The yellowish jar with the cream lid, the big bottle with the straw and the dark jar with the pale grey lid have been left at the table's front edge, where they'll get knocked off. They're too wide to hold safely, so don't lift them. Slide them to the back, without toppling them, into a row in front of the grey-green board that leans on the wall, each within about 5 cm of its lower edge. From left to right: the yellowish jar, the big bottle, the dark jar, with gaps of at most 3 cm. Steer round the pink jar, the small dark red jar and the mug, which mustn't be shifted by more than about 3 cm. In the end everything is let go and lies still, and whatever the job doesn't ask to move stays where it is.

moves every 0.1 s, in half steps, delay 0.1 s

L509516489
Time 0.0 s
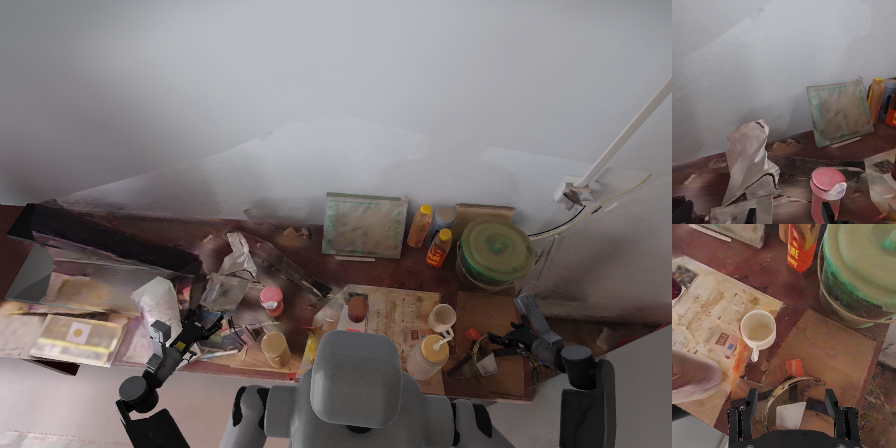C558 R627769330479581554593501536070e628741220 L418768344542527587590500456071e439767222

L518532478499502502500
L532558461497504501500e535468460
L542576448496504500500e543454451
L550594434491504499500
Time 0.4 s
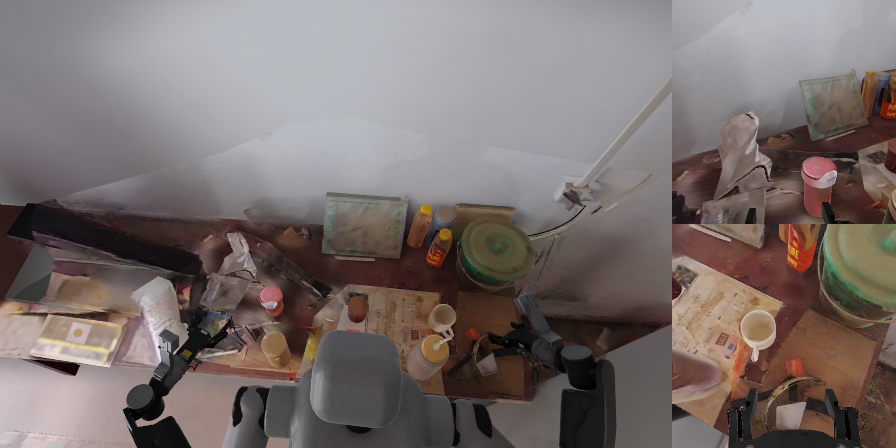C558 R627769330479581554593501536070e628741220 L423776339544527586589502454071e445764218

L553596429493504500500
L555592426496504500494e547452463
L554592423497504498494e533444464
L561594420492506498493
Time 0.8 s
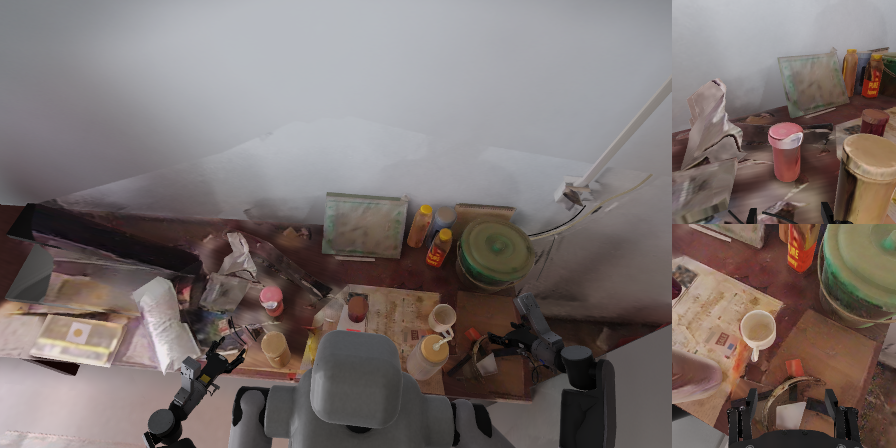C558 R627769330479581554593501536070e628741220 L434794325546530583587503451067e456757210

L567592425492504498500
L566576446496502500494e527470486
L567566460e513466486
L556548472
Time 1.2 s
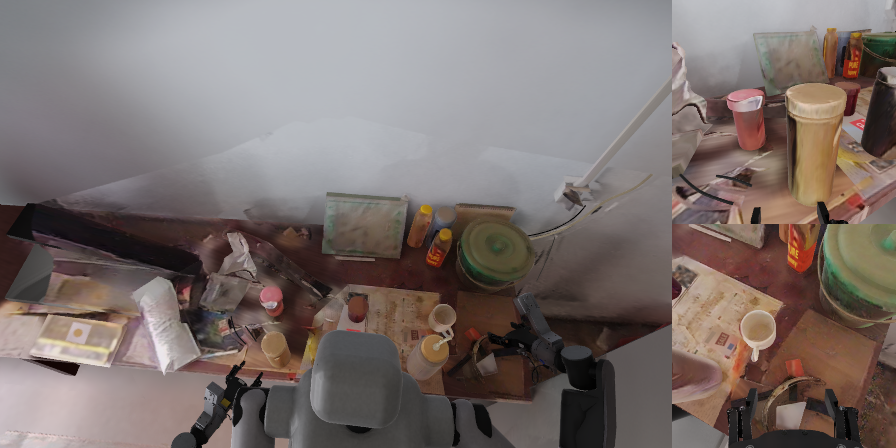C558 R627769330479581554593501536070e628741220 L447811313548533581585502448060e463750207

L538532483497500498500
L516514493e490484494
L504504498e482484494
L503502495
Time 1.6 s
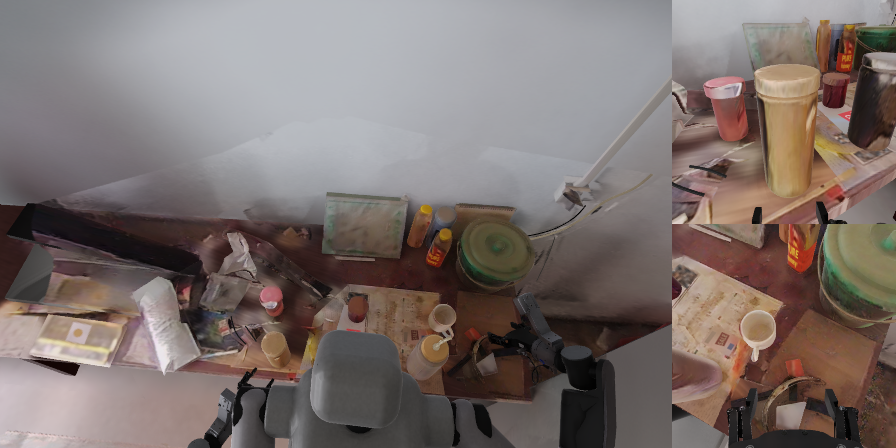C558 R627769330479581554593501536070e628741220 L453817310549534580585501448059e464748206

hold
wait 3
L508502514
L516502528
L525498540e469500501
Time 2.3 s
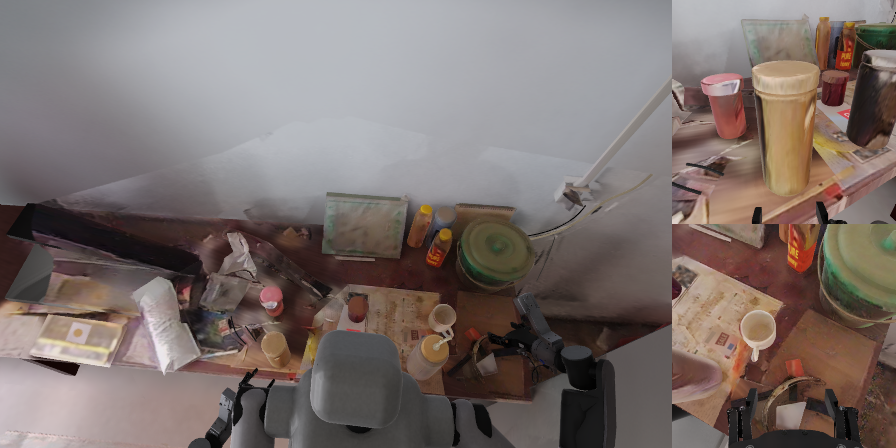C558 R627769330479581554593501536070e628741220 L454818311549535580585500448059e462747206

L528496544e460496502
L532498537
L529498538
L528496544
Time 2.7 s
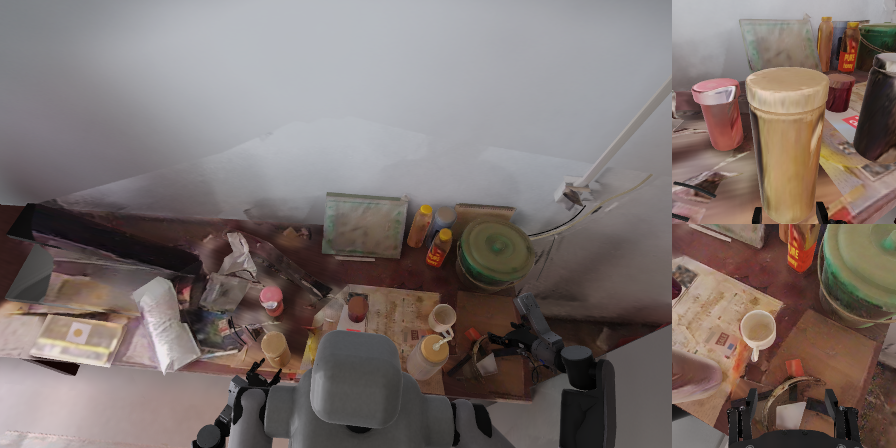C558 R627769330479581554593501536070e628741220 L459818319549535580585500448059e457748206

L527494546e467512509
L533494554504498498500e460514513
L543496557
L548496568
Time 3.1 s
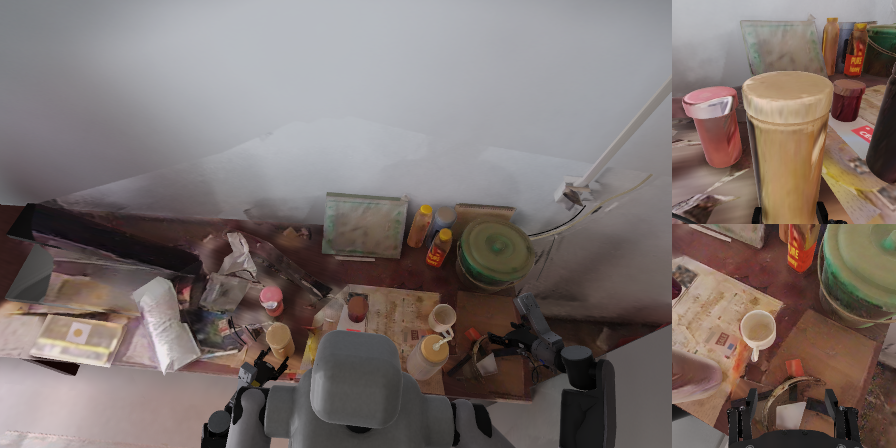C558 R627769330479581554593501536070e628741220 L464818328548534581586500449059e453752209

L546492576504498498500
L547492578e480550535
L548492577e475552539
L551492576504500500500
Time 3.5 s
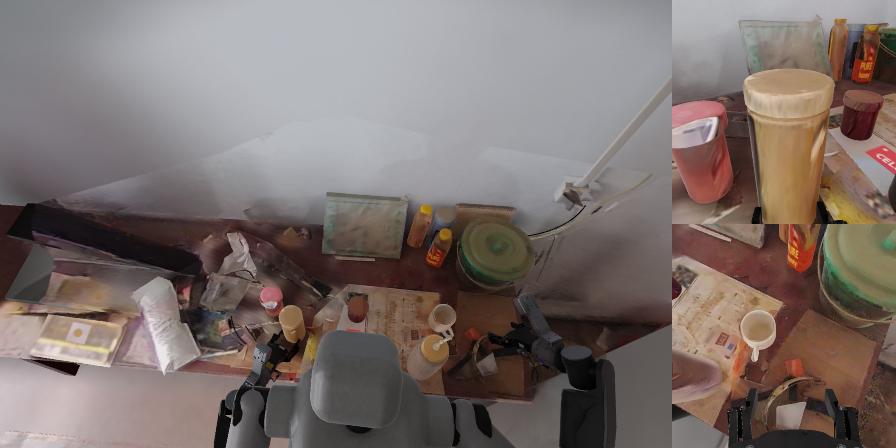C558 R627769330479581554593501536070e628741220 L473818342547534582587500451059e452762215

L548490577
L547492578504496498500
L544494579
L544492579501496498500e494554561
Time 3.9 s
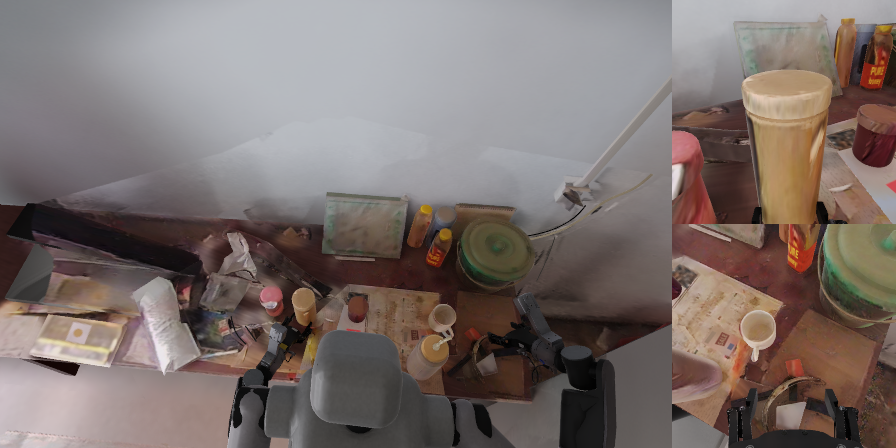C558 R627769330479581554593501536070e628741220 L482818357545533583588500452059e452774224

L542494578e494552566
L545494577503498499500
L543494581
L541494580504496498500
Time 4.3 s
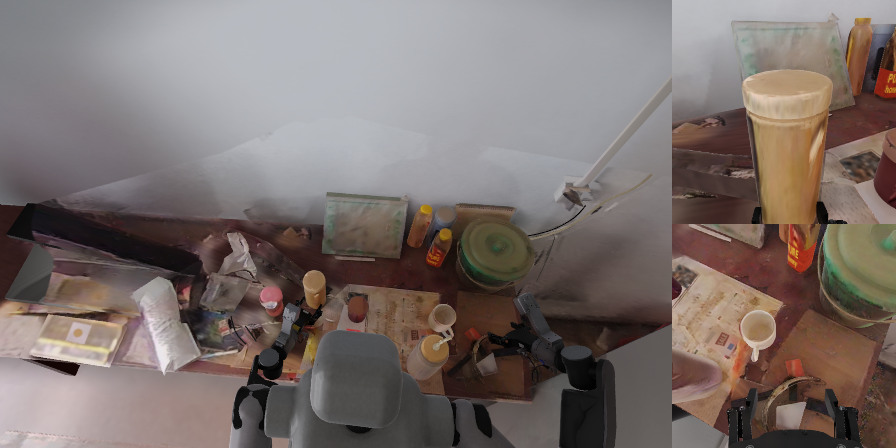C558 R627769330479581554593501536070e628741220 L490818373543533584589500455059e453784237

L539494581e506538577
L539494576503496499500e501532577
L536494572
L534494561500498500500
